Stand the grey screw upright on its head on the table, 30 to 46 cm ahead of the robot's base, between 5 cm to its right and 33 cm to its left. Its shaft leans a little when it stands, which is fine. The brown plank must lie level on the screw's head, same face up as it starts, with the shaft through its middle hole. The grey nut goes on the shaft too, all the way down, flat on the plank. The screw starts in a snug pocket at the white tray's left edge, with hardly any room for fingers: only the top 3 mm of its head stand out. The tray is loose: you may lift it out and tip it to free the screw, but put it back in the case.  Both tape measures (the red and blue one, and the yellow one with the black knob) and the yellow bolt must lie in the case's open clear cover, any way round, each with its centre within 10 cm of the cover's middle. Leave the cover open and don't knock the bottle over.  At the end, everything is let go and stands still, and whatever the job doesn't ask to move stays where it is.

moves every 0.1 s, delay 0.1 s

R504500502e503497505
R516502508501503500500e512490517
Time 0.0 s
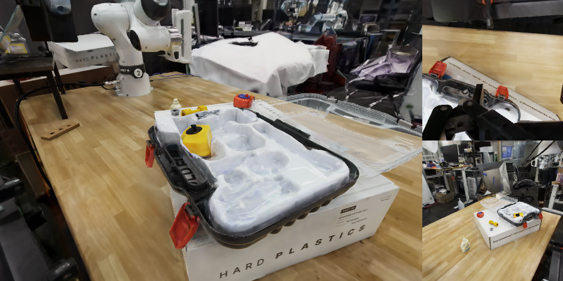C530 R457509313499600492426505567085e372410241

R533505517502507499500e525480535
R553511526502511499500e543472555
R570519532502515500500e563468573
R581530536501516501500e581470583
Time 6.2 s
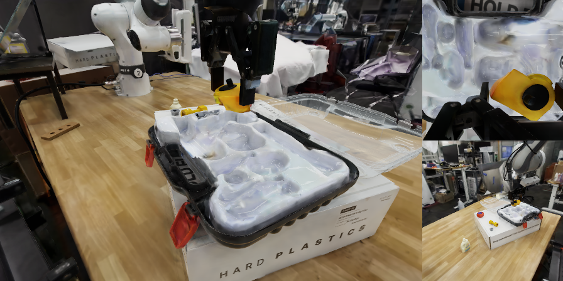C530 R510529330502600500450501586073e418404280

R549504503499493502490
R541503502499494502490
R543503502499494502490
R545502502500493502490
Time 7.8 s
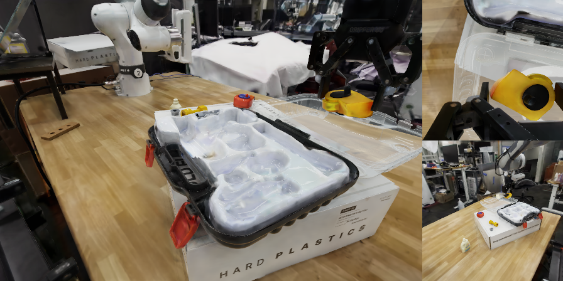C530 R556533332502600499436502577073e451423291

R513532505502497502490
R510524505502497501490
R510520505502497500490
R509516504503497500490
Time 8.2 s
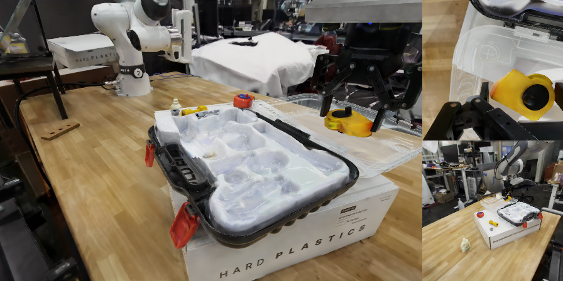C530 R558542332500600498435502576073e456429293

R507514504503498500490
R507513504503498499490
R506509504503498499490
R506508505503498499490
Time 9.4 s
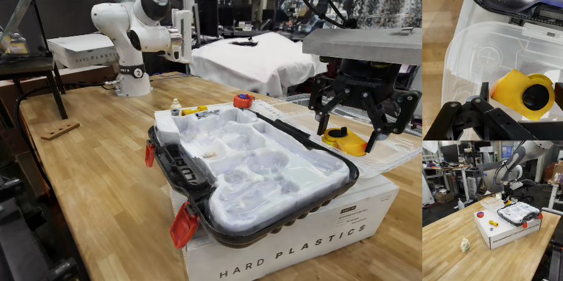C530 R559550332500600498435502576073e459433294

R504499504502498500490
R504500504502498500490
R504500504
R503500503
R502501501
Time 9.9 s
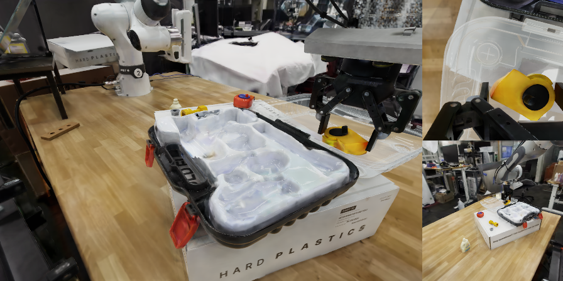C530 R560550333500600499434501575073e459433295

hold
hold
hold
hold
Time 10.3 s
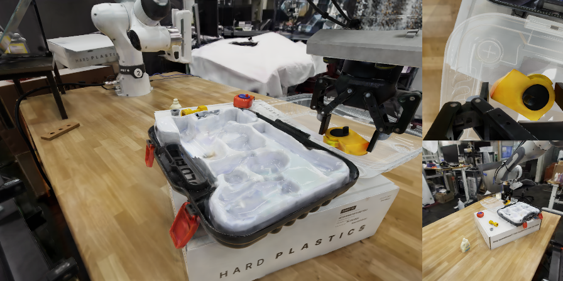C530 R561550333500600500434500575073e460434295

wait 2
R499499500500500500514
R499499500500500500512
R499499500500500500512
R499499500500500500507
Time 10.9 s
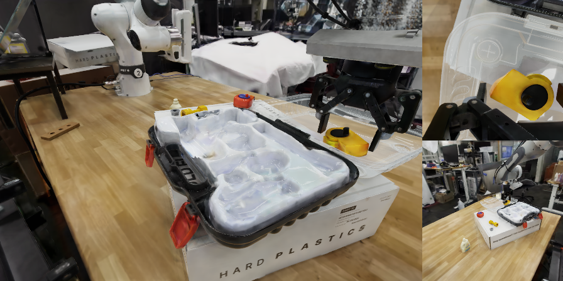C530 R561550333500600500434500575081e460434295

R499486500
R499473500
R491459511500499500500
R481448522500498501500
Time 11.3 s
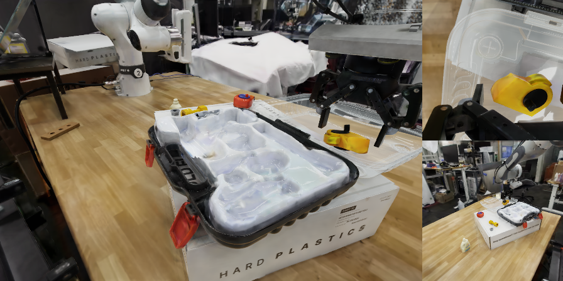C530 R561547334501600500434500575085e459433295

R473457532500497501500
R468471537499496501500
R466485538498497501500
R472497524
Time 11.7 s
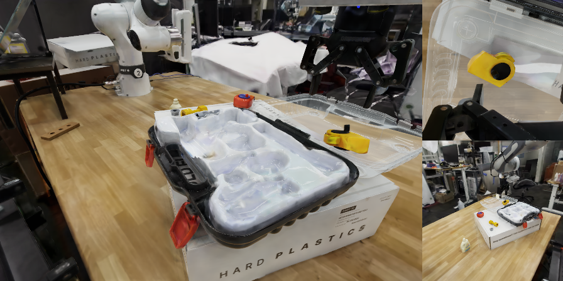C530 R557535345501600502430499571085e455428295

R472500522497499500500
R472499522497499500500
R470497527497499500500
R476496520497500499500
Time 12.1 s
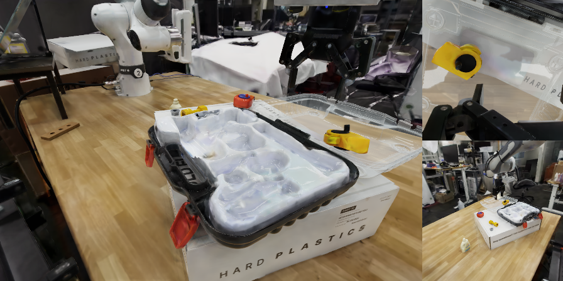C530 R550535355499600503427498568085e452428298

R475495521497500499494
R473495522496499499494
R471495526496498499495
R475496518496499499500
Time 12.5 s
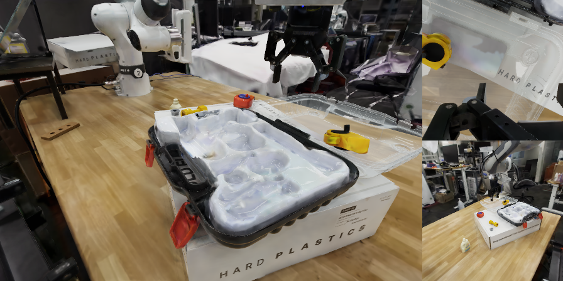C530 R544534365499600503425497566078e450427301

R475496520496499499500
R474495521496499499500
R472495526496499499500
R477495518496500499500
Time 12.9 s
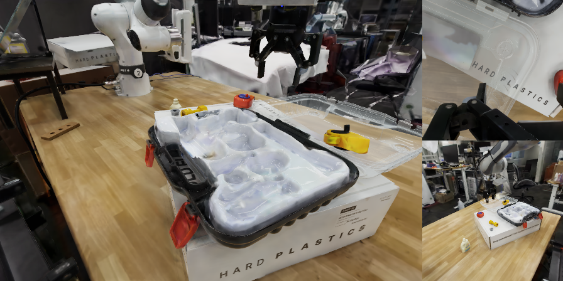C530 R537534374499600503422497563078e448427304

R477495521496499499500
R479494521496499498500
R479494522496499498500
R483495518496500498500
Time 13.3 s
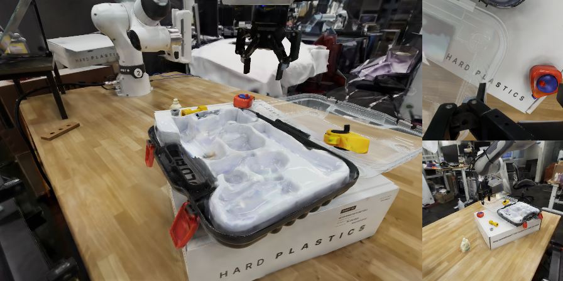C530 R530533383499600503420497560078e446427306

R486496515496500499500
R489497512496500499500
R491497510496501499500
R493499509496501498500
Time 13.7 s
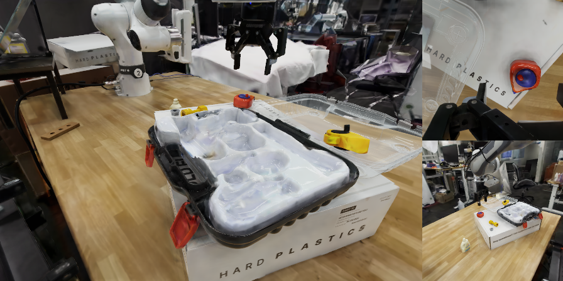C530 R525532389499600503419497558078e445427308

R494500507496501498500
R496501505496501499500
R497502505496502499495
R497502505496502499495
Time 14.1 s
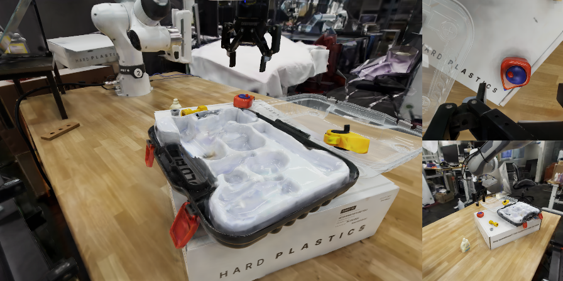C530 R523531392499600503418497557078e444427309

R497502506497502498500
R497502505497502498500
R499502503497502498500
R501503501496502498500
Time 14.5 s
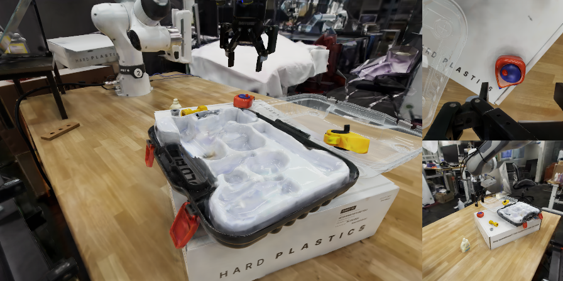C530 R521531394498600503418497557073e444427310

R502503500496502498500
R502503499496502498500
R501503499497502498500
R500502499497502499500
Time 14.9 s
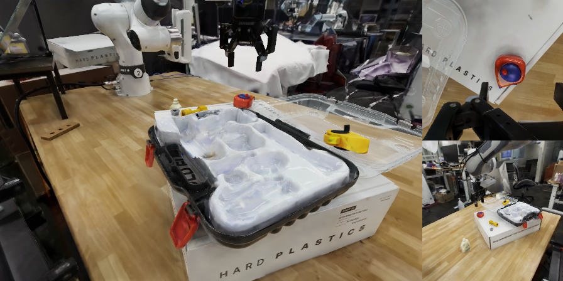C530 R522531395499600502418498557073e444428310

hold
hold
R502500499
R502500499
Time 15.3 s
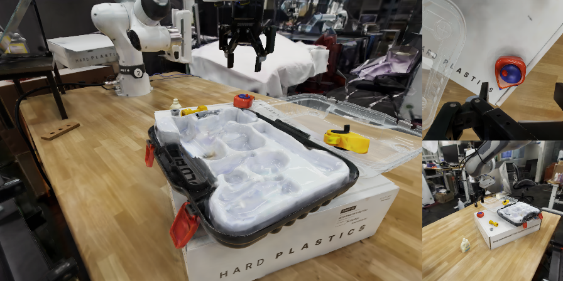C530 R521532395500600500419500558073e444428311

hold
hold
hold
hold
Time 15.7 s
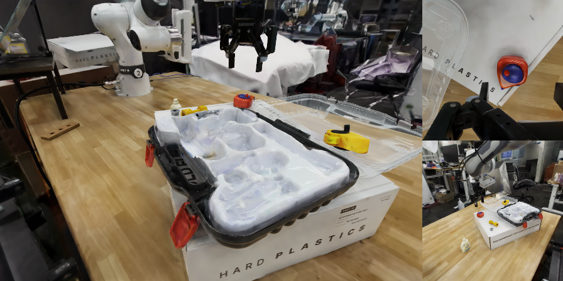C530 R522532394500600499419500559073e444429311

R501511502
R503523504500499500500
R505535506
R507540508501498499500
R508533508
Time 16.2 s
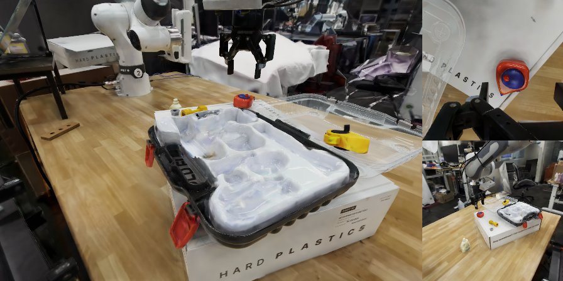C530 R522537394499600498419500558073e445431313

R508528507
R507522506
R506518506
R505516505
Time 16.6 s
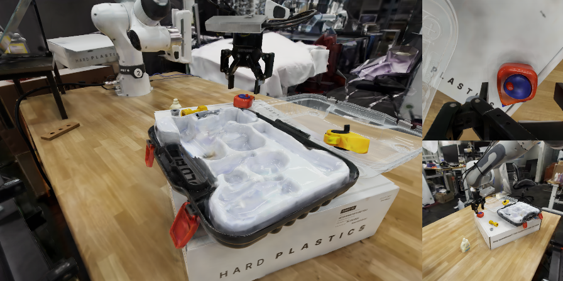C530 R522547395499600498419500558073e448436315

R504514504
R504512503
R504511503
R504508503
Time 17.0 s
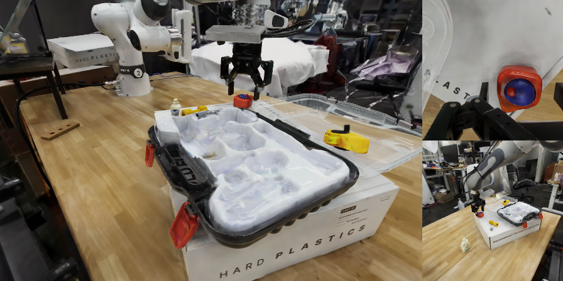C530 R523551396499600498418500558073e449438316

R503508502
R502508501
R501507500
R501505500
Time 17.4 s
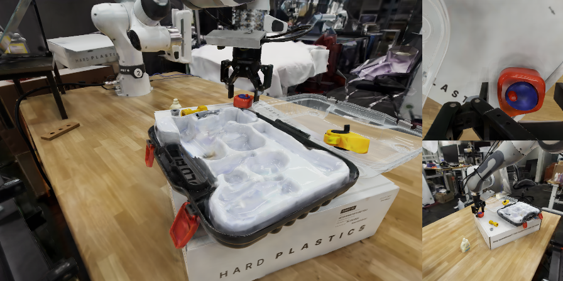C530 R523553396499600498418500558073e449439317

R501503500
R501502500
hold
hold
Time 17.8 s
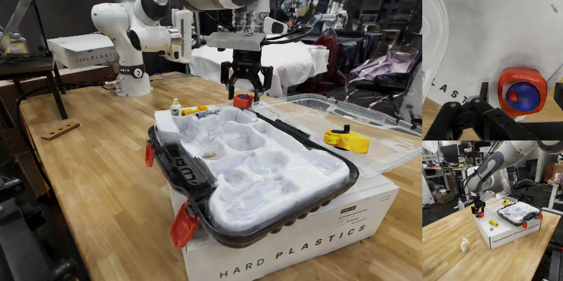C530 R523554396500600499418500558073e449439317

R499501498
R499500498
R499498498
R499497498
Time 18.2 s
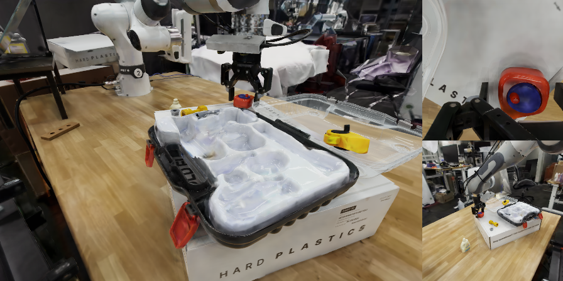C530 R523555396501600500418501558073e449439317

R499497499
R499497499
R499497499
R499498499
R499499499
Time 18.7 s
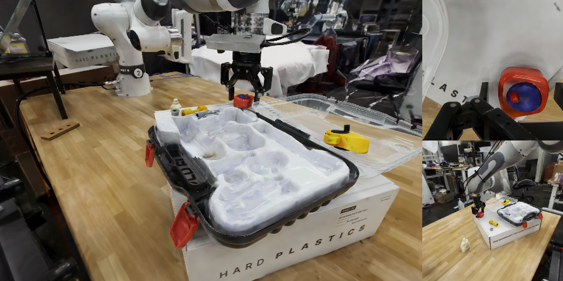C530 R523555396501600500418501557073e449439317

hold
hold
hold
hold
R500500500500500501460
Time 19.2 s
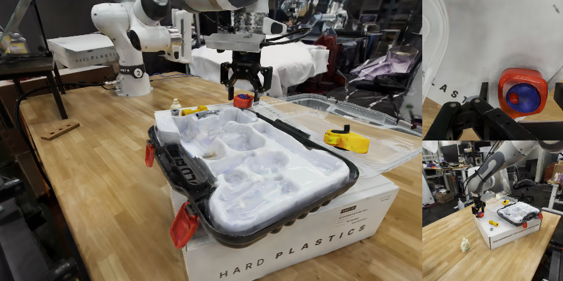C530 R523554396501600500418501557073e449438316

R500500500500500501460
R500500500500500501460
R500500500500500501460
R499500501500500501460
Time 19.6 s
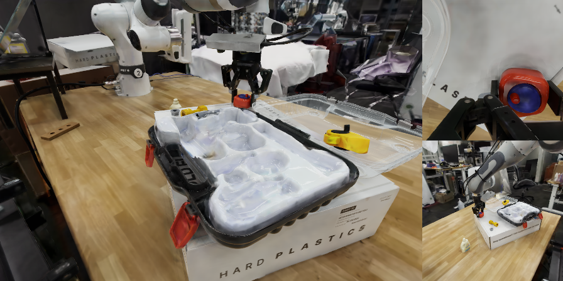C530 R523554396501600500418501557053e449438316

R499500501500500501460
R500486499500500501460
R501473498
R508454488501502500490
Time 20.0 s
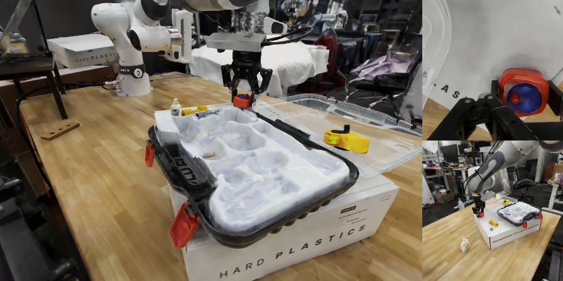C530 R523553395500600499418501557053e449437316

R514441478501505500490
R518450468501506501490
R519464461501506501490
R519481459501505501490
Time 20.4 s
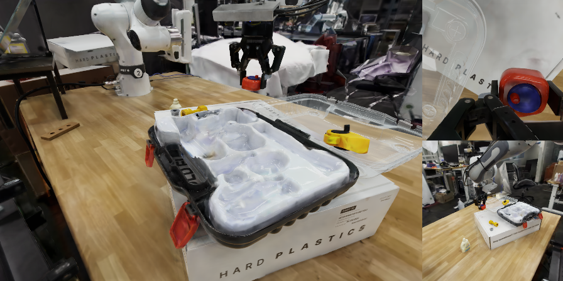C530 R529539389501600500420501560053e448432311

R512494469500504501490
R511500470500503501490
R513501470500504501490
R516500465501504501490
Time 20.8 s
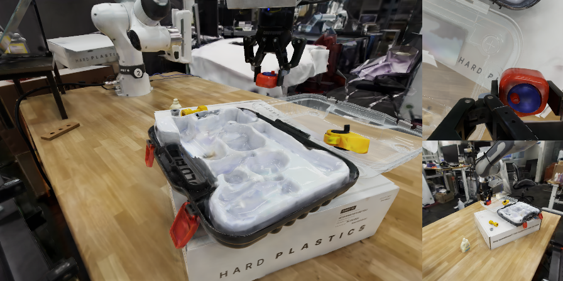C530 R535535378501600499423501563053e448429306

R514499472501503500490
R515500470501504500490
R516501469501504500490
R519503466502505500490
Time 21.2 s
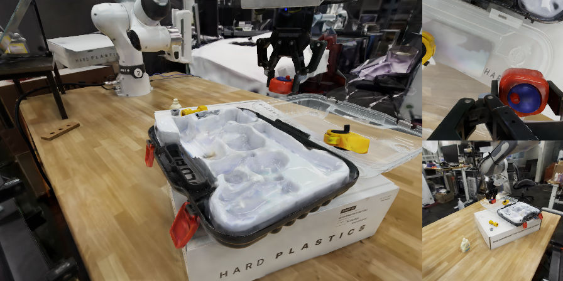C530 R541536368500600498425501566053e450428303

R515503473502504500490
R511514481502503499490
R507523489
R505529495
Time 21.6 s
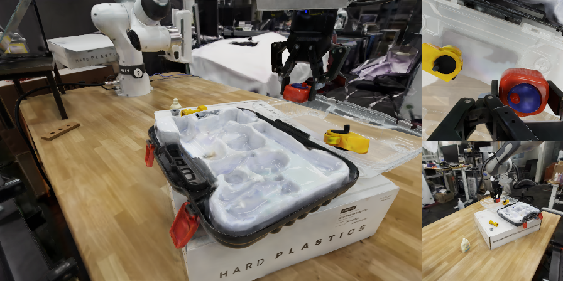C530 R546537359499600498427500569053e452428300

R505525499
R506524502
R506522504
R506520504
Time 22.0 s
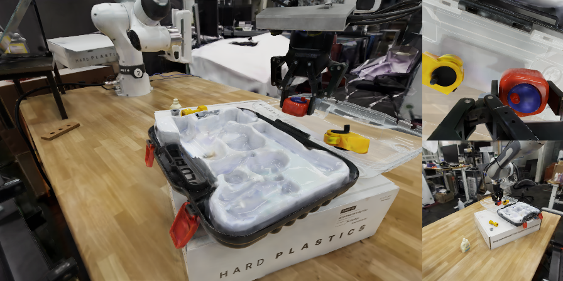C530 R545544356499600498428500569053e453429301

R506519504
R506514504
R506513504
R506512504
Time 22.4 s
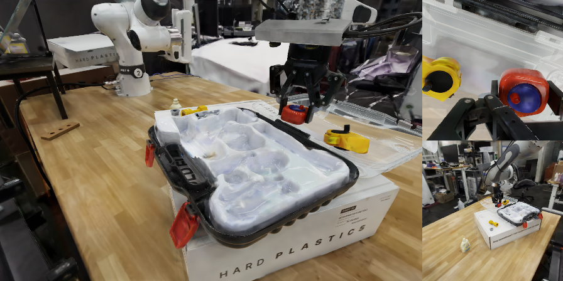C530 R546548356499600498428500569053e454431301

R506513504
R505515504
R505514504
R505511504
